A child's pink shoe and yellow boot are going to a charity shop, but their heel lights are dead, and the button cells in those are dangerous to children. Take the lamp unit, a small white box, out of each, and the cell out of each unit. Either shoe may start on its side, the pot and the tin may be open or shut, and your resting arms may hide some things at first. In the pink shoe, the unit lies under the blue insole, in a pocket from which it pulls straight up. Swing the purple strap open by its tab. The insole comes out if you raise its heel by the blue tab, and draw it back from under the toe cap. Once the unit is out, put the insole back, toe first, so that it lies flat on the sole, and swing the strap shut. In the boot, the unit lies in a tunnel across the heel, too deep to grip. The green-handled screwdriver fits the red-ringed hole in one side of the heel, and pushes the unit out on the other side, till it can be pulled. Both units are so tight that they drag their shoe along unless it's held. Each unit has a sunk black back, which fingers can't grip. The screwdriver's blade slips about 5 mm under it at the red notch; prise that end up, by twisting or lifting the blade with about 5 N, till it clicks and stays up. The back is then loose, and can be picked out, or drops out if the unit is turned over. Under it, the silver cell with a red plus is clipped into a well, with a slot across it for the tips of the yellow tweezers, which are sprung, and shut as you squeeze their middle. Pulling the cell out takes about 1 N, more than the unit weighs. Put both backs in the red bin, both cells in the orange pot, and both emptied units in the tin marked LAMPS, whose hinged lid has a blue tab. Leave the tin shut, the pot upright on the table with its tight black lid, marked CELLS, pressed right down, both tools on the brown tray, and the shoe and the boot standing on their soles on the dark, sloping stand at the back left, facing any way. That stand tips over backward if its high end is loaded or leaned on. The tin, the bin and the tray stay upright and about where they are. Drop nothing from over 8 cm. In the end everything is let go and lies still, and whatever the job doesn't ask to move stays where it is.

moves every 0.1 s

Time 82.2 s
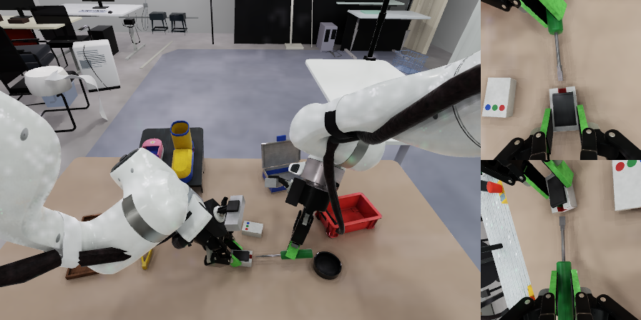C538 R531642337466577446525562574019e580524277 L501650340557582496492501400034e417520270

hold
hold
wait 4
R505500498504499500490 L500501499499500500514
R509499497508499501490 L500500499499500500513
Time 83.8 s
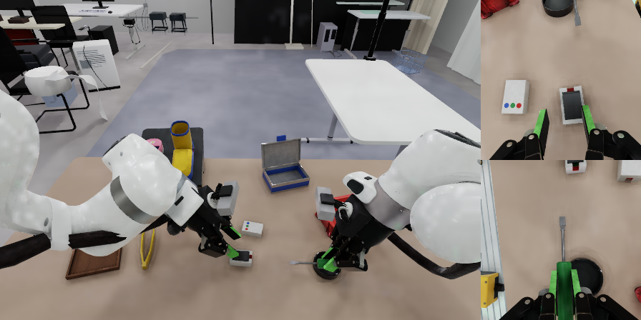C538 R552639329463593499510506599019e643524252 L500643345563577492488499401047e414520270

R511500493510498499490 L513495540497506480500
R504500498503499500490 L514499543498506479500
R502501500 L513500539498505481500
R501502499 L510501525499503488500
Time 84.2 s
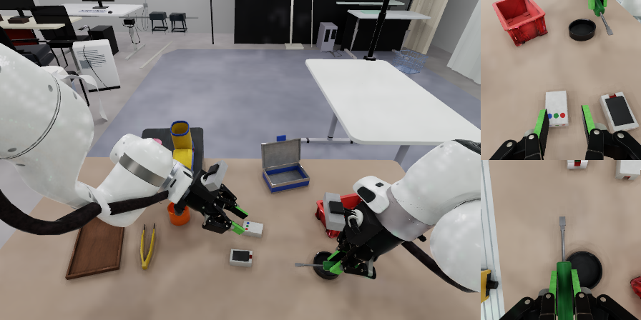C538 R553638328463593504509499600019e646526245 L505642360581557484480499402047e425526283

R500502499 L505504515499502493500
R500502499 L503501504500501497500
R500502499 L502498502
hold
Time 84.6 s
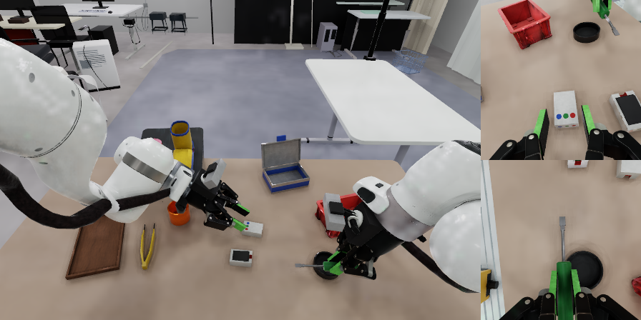C538 R554638328463593504509500600019e646526245 L506643363583553482479500402047e427529287

hold
hold
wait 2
L504508499
L508516498
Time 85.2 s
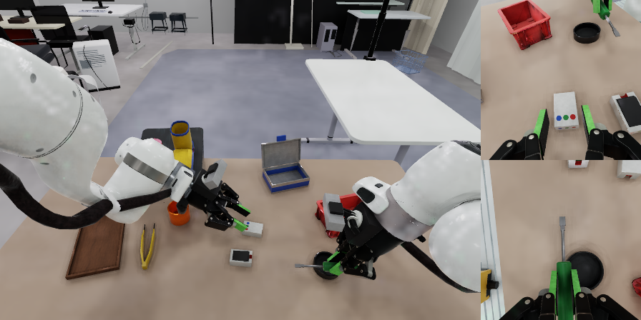C538 R553639328463593504509500600019e646526246 L507645362583553482479500402047e428529288

L510519498
L508514501
L504505502500500500460
L501502501500500500460
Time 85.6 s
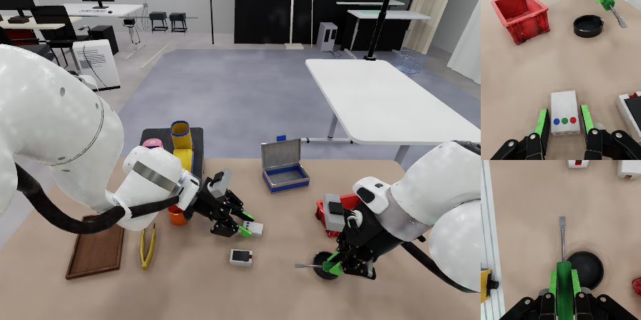C538 R553639328463593503509500600019e646526246 L510649362583553482479500402039e431532290

L500500500500500500460
L500500500500500500466
L500493500500500500466
L500485500500500500466
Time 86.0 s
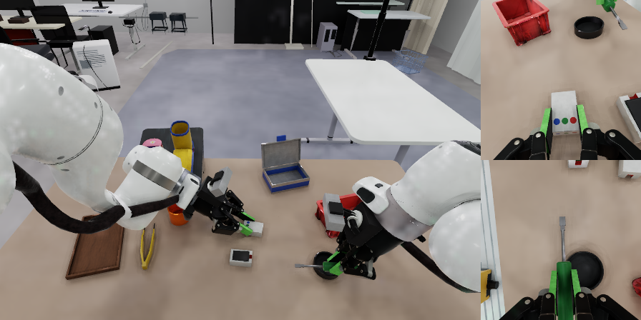C538 R553639328463593503509500600019e646526246 L510648362583553482479500402034e430531289

L501481499499499507490
L500483497498499514490
L503486497498498522490
L502488498497497527490
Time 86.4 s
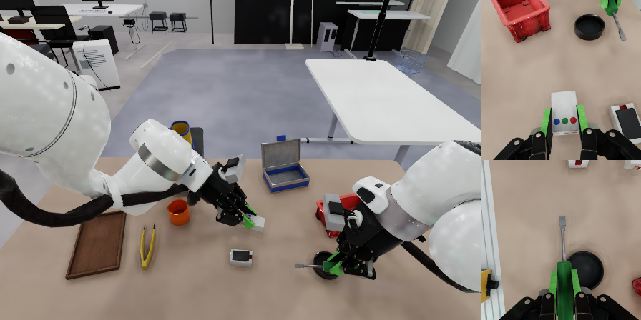C538 R553639328463593503509500600019e646526246 L510641361568571483483492402034e428527282

L502492498497497530490
L502495498497496529490
L500499500499495529490
L500500499499496530490
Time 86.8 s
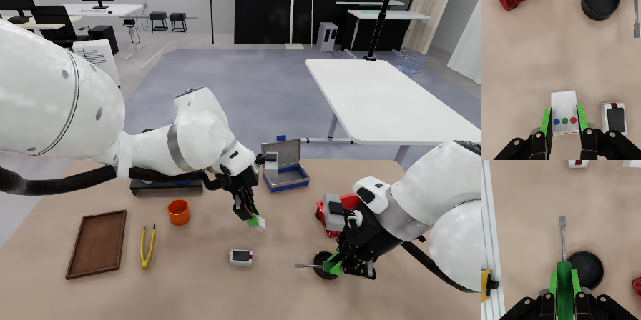C538 R553639328463593503509500600019e646526246 L512639360534593484494485401034e432527279

L501500498499496530490
L501500501500495530490
L501501501501494530490
L501501500502494530490
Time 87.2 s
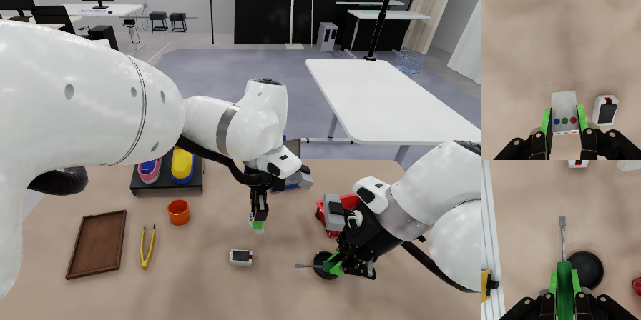C538 R553639328463593503509500600019e646526246 L512640359492599486509486401034e445535279

L501501500503495529490
L501502501503495529490
L502503501503495526490e536546515
L503504501503496522490e531548517
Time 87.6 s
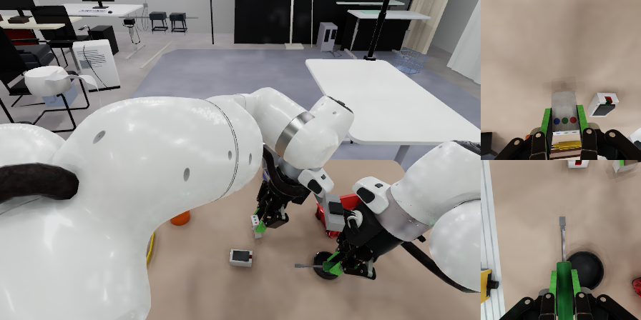C538 R553639328463593503509500600019e646526246 L513642358455589489519497402034e461551283

L501505502501498513490
L500505502500499506490
L499505501
L499505500
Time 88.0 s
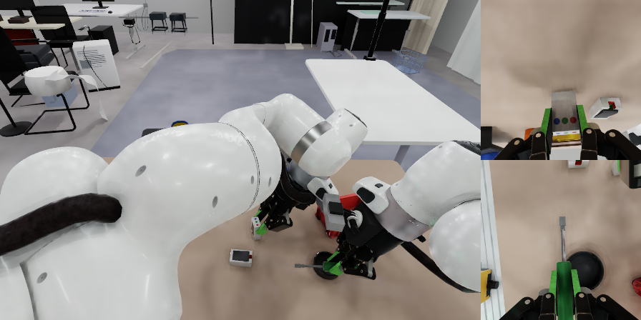C538 R553639328463593503509500600019e646526246 L513644359448585489521500402034e465559286

L500503499
L500502500
L500501500500500500524
L500501500500500500524
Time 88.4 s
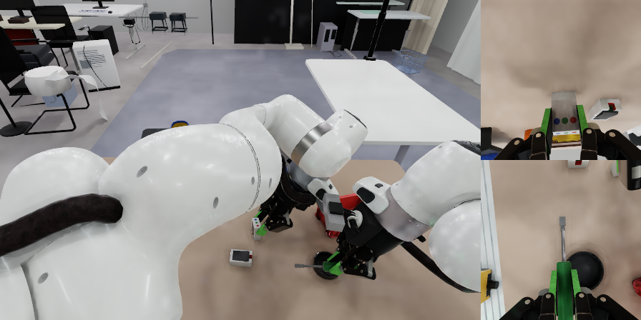C538 R553639328463593503509500600019e646526246 L513645359448585489521500402038e466559286

L499501500500500500524
L499501500500500500517
L500501500500500500507
hold
